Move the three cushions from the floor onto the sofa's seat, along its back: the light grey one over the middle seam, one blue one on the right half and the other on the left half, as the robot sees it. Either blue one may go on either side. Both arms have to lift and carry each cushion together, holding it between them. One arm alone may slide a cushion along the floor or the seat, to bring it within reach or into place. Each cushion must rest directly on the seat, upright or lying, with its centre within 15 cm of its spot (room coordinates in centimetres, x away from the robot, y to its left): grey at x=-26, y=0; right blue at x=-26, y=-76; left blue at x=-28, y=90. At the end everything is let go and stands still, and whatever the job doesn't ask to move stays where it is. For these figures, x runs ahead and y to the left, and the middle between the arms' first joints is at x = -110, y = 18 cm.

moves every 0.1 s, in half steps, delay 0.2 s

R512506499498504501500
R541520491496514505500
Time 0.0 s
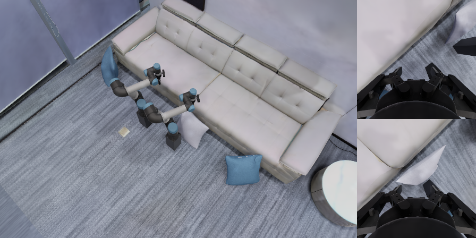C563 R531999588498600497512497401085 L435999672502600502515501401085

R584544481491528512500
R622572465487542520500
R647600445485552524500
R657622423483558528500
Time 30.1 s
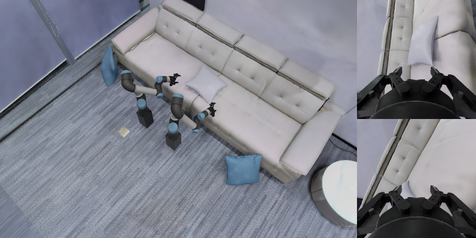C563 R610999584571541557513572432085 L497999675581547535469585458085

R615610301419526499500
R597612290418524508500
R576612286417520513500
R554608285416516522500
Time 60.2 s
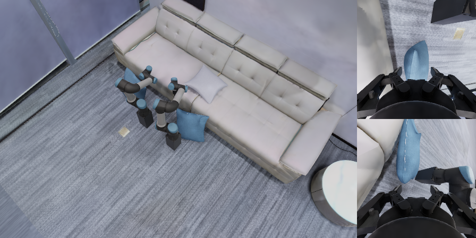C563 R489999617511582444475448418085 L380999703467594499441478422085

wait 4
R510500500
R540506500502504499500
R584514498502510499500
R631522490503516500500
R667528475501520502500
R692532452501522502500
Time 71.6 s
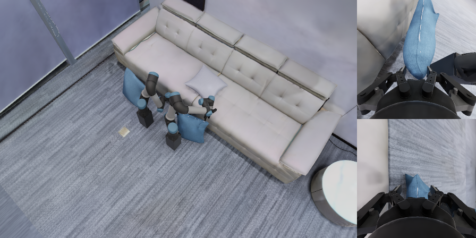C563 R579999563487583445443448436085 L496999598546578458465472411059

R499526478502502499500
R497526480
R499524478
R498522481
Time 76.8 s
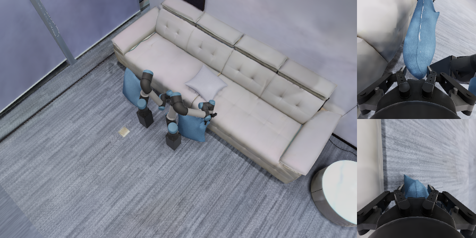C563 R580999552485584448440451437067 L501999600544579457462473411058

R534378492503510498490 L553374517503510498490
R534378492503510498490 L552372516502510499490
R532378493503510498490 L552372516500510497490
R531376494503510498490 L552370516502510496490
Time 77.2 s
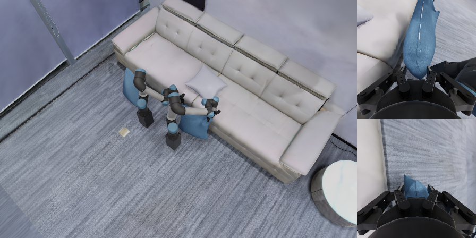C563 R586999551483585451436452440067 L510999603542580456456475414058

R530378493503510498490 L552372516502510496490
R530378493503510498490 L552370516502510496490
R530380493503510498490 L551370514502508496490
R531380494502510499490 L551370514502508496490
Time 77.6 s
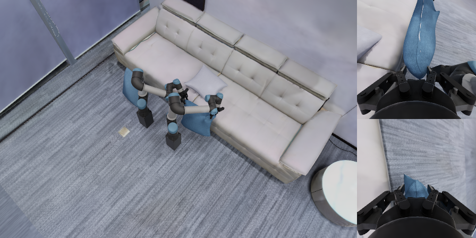C563 R592999550481587454432454443067 L519999607540580455451477416058

R531382494502510499490 L551374514500508497490
R531384494502510499490 L552374516502510499490
R528384494504510499490 L554376514503510498490
R529384495504510499490 L554374514503510498490
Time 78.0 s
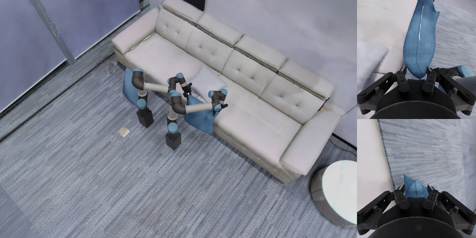C563 R598999549480587456428456446067 L528999610538580454447479418057

R530384493505510496490 L555376513504510495490
R531386491506510495490 L557378512505512494490
R532388486510512490490 L564382511509514488490
R533390485513514487490 L571386511512514486490
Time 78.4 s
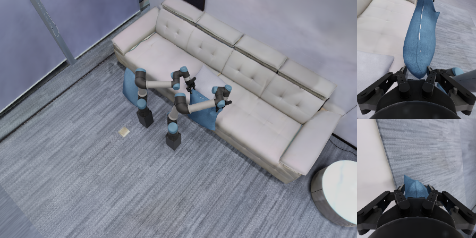C563 R603999547479589460424459449067 L537999613537581454441483421057

R534404479520516480490 L578398511519516478490
R536414475523518475490 L583410507522516473490
R525446476522514476490 L566440500521514474490
R517468482517510482490 L546464498515510481490
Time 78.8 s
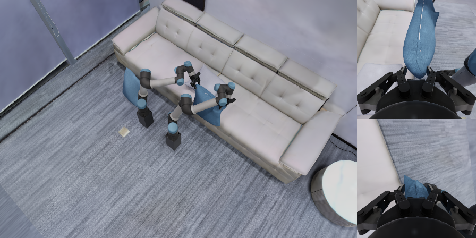C563 R609999544486595472416474453066 L550999616543581460433499426057

R509486486512506486490 L532482496512508486490
R510484487512506486490 L534480495512508486490
R507486487510506487490 L528482494510508487490
R507488487512506486490 L530484493509508486490
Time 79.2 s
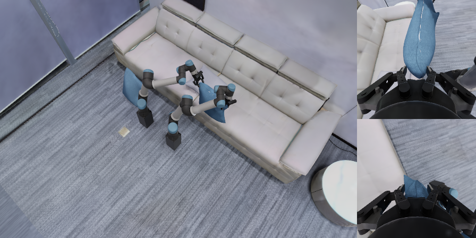C563 R612999541495598481411487456066 L557999616549579464430512430057

R506490485512508483490 L532486493511508484490
R509492483514508482490 L537486492514508482490
R509492486512508483490 L532486493514508482490
R510494487512506483490 L534488492512508483490
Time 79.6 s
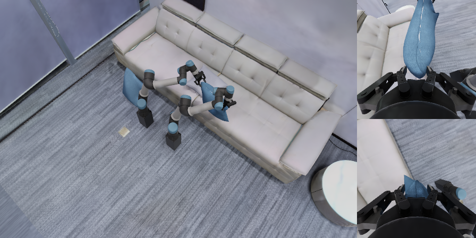C563 R614999539504599489409499459065 L563999617555577468428524434057

R510498487512506483490 L534492492512508483490
R515500486514506482490 L538494491513508485490
R513500487515506483490 L537494492514508482490
R508498491509504488490 L527496492509506488490
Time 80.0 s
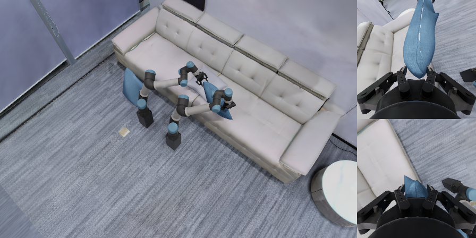C563 R617999537513599496408511463065 L568999616562574472429536440057

R510502493507504490490 L524502492507504490490
R516508495507504490490 L528504491507504490490
R521512494512504486490 L537506492512504486490
R521512494512504486490 L537506492512504486490
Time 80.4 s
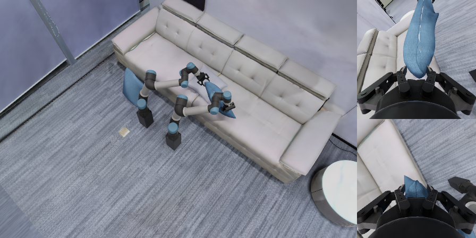C563 R619999535521598502408520467064 L573999616566571474430545444056

R520510493512504486490 L536508490512504486490
R521512494509502488490 L534512492509504488490
R522516499509502488490 L531516491507504490490
R523518500507502490490 L530518493507502490490
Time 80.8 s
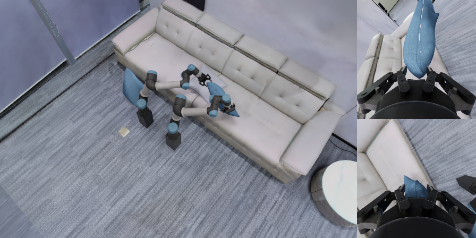C563 R624999534529595508409530470064 L579999616572566478434555449056

R523518500507502490490 L531518491507502490490
R522516499507502490490 L531518491508502491490
R522518499507502490490 L531518491508502491490
R522518499507502490490 L531518491507502490490
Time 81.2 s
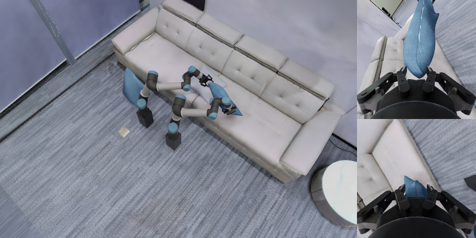C563 R628999534535593512411537472063 L584999616575563481437561452056

R517510499505500494490 L524516492504502492490
R516512501505500494490 L521516491504502495490
R517514502504500495490 L521518491504502495490
R522520503505500494490 L526524491504502495490
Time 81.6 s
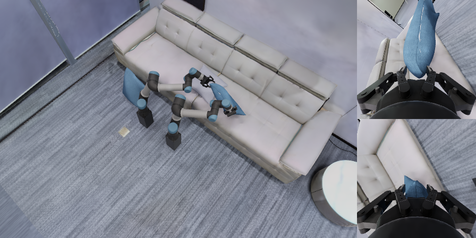C563 R632999534539591516413542474063 L587999616578560483440566455056

R522518503505500494490 L526524491504500495490
R522520503505500494490 L524524492505500494490
R522522503505500494490 L524524492505500494490
R524522505505498494490 L526524491505502494490
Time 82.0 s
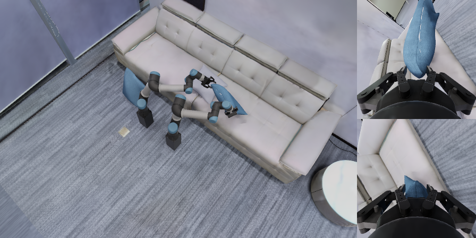C563 R636999534543589518415546476063 L591999617580557485442569456056

R525522503505498494490 L526524491504502495490
R525522503504498495490 L524524489504502495490
R524522505504500495490 L522526489504500495490
R524524505504500495490 L522528489
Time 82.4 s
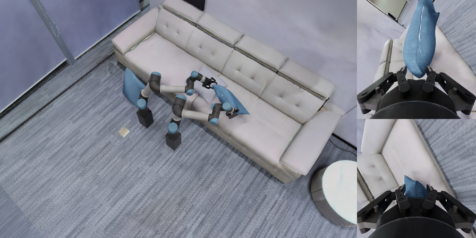C563 R640999535546586521417550476062 L595999617583555486445573458056

R524524505505500496490 L523528490502500496490
R525524506505498496490 L523526490502500496490
R523522507505498496490 L523526490504500495490
R523524507504498495490 L523526490504500495490
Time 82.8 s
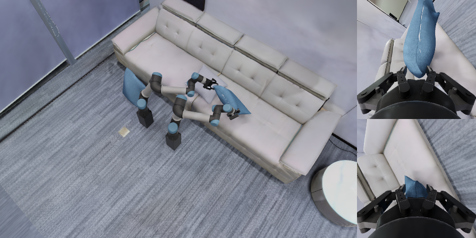C563 R645999535548585523418553477061 L599999617584553488448575459056

R523524507504498495490 L523526490
R523524507504498495490 L523526490504502495490
R523524507 L522526489
R523522507505498496490 L523526490504500495490
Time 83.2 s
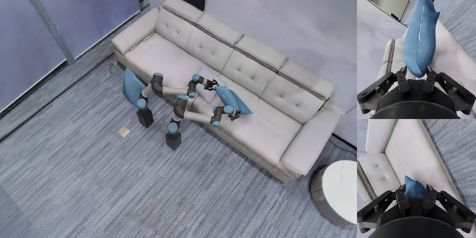C563 R649999536551583525420556477061 L602999617586551490450577460056

R524524509505498496490 L522526489502500496490
R524522509504498495490 L523526490504500495490
R523524507504498495490 L522526489
R523524507504498495490 L522528489504500495490
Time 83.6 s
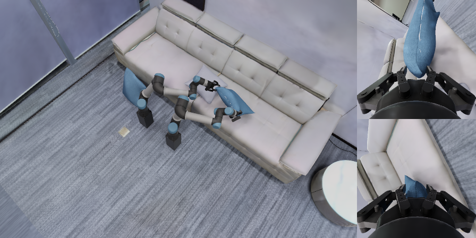C563 R653999536553581527422558478061 L605999617587548491453579462056

R523524507505498496490 L522526489
R524522509504498495490 L522526489504500495490
R523524507 L522526489504500495490
R523524507504498495490 L522526489504500495490
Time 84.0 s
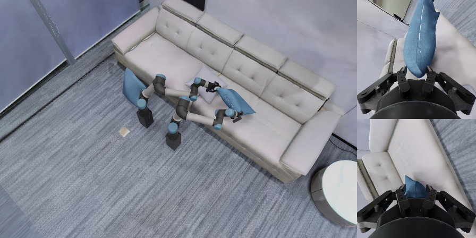C563 R657999537555579529424561478060 L609999617589546493455581463056

R523524507 L522528489504500495490
R523524510504498495490 L522528489
R523524510504498495490 L522528489504502495490
R522524509505498494490 L522528489
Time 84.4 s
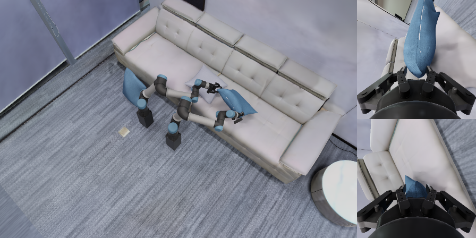C563 R662999537556577530425563478060 L612999617590543495458583464056

R522522509505498496490 L522526489504502495490
R522522509505498496490 L520528487502500496490
R523522507504498495490 L520528487504500495490
R523524507504498495490 L522528486504500495490
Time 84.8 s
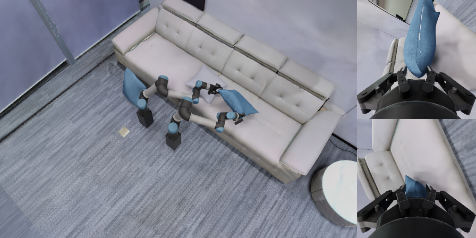C563 R665999538558575532427566479059 L615999618591541496460585466056

R522524506504500495490 L522528486504502495490
R520524507505500496490 L522528486504502495490
R520524507505498494490 L520528487504502495490
R522524509504498495490 L520528487
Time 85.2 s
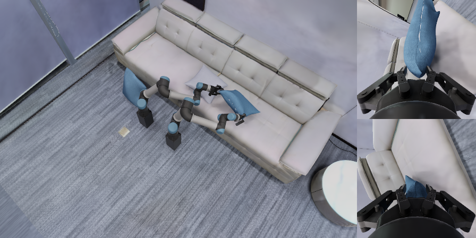C563 R669999538561572534430568481059 L619999617592538498463587467056

R520524507504498495490 L521528484502502496490
R521526504504500495490 L521528484504502495490
R518526504505498494490 L519530483504502495490
R518528504504498495490 L519532483504502495490
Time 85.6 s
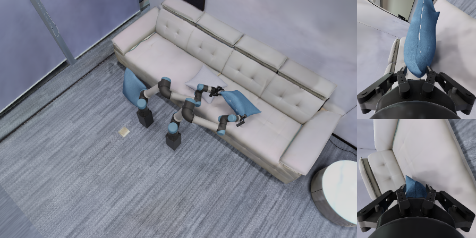C563 R673999538563569536432571481058 L622999617593536499466589469055

R517526502504498495490 L521532481504502495490
R520526503504500495490 L520530480502502493490
R517528502505500494490 L520530480504502495490
R518528504505500496490 L518530481504502495490
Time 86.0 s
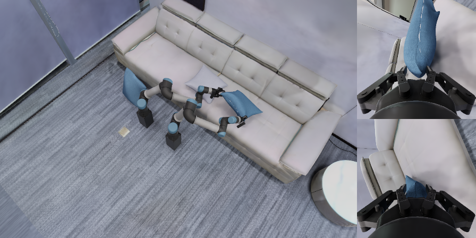C563 R676999538565566537435574483058 L625999617595533500469590471055

R515528503505498496490 L518530481504502495490
R514526502505498496490 L517530479502504493490
R512528499504500495490 L516530478504504495490
R512530499504500495490 L515530476504504495490
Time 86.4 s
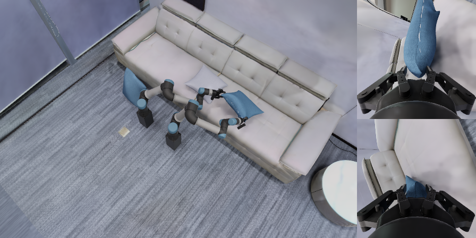C563 R679999537567564539437576484057 L628999617596530500472592472055

R510530500504500495490 L513532477504502495490
R510530500504500495490 L515534476504504495490
R509530498504500495490 L516532478504504495490
R509530498504500495490 L515532476504504495490
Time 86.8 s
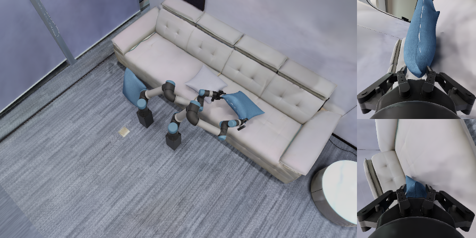C563 R681999536569561539439578486057 L630999616596526501475593474055

R509528498505500494490 L513532477504504495490
R508530501505500496490 L511532479504504495490
R508532504505500496490 L510532480502504496490
R506532505 L508534481502502496490
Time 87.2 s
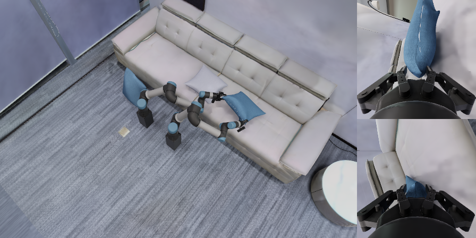C563 R683999535571558540442580488057 L632999615597524501477595477055

R504534505505500496490 L508536481
R504536505 L509540483503502498490
R503538508506498498490 L508542484503504498490
R503538508506498498490 L508544484503504498490
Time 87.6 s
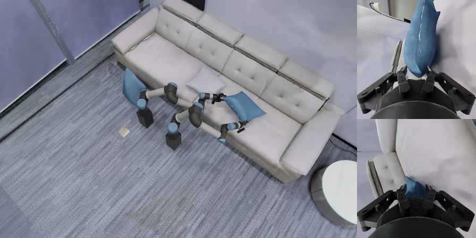C563 R684999535573555541444582490056 L633999615598521501480595478055

R503538508505498496490 L508544484504504499490
R502536509 L508542484
R502532509503500500490 L506538485
R500526510 L505534486501502502490
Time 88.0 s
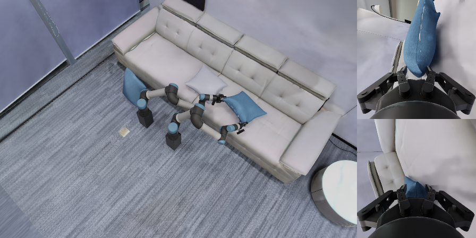C563 R685999535574553542446583491055 L634999614598518501482597481055

R500522513503498500490 L505532486
R498518511 L503530488
R498514511 L503528488
R498510511503498500530 L502524486501502502531
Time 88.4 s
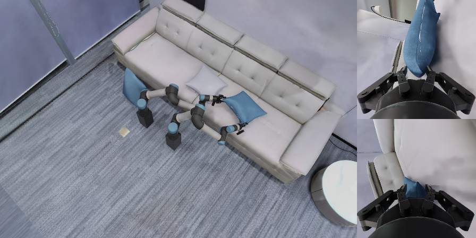C563 R686999535574552542446584492055 L634999614598518501483597481054

R498510511503498500530 L502522486500502503531
R497508512503498500530 L502520486500502503531
R497506510501498502523 L503518485500502503524
R498504507501500502512 L503514488501502502511
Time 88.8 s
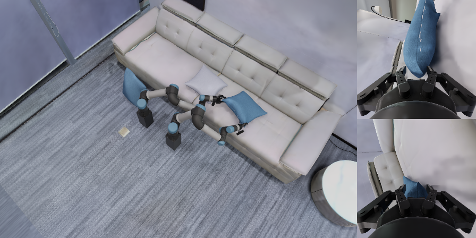C563 R686999535574551543446584493073 L634999614598518501483597481074

L502506493
hold
hold
hold
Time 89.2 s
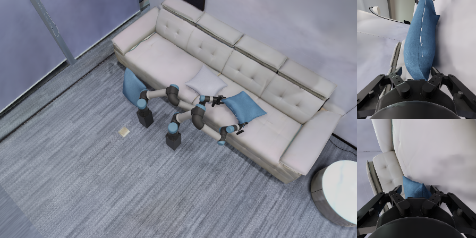C563 R685999536574552543446584493085 L634999613598519500482597482085

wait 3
R492494493 L488498501
R484486489 L478496501
R476480485 L468492501
R475478484 L468486501
R475478481 L468484501
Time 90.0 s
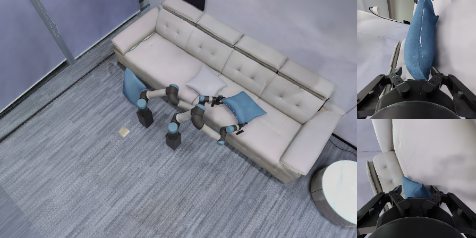C563 R683999535574552543445583493085 L631999613598519500481597482085

R478480481 L473484501
R466448475 L454458500
R453416468497500500500 L436432501498500501500
R452384466496500501500 L431400502
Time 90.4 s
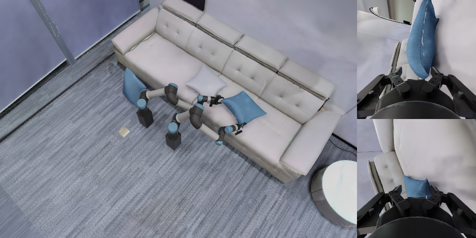C563 R679999533574552543445583493085 L626999612598519500481597482085

R463382471 L447388503497498502500
R481420482 L470422500
R492462489 L486462501
R501494494 L496494501
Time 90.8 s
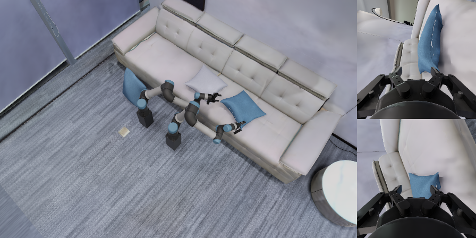C563 R672999529573553543445583491085 L616999613598521500480596481085

R501496494 L497494502
R501496494 L497494502
R499498496 L497494502
R500498497 L498496501
R499498498 L498496501
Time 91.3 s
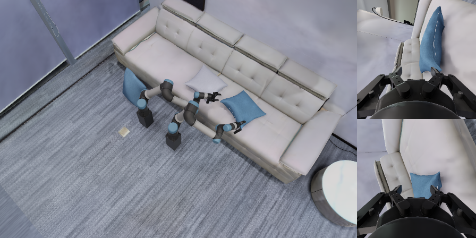C563 R672999528573553542445583491085 L616999613598521500480596481085

hold
hold
hold
hold
L499500508
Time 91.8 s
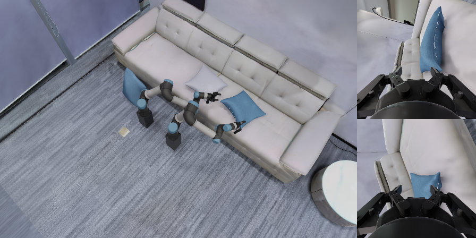C563 R671999528573553542445583491085 L616999613598521500480596480085

L499500531502496503500
L498500567504492509500
L496502604508488514500
L487500638510484520500
L477500668511480524500
L464498696512474529500
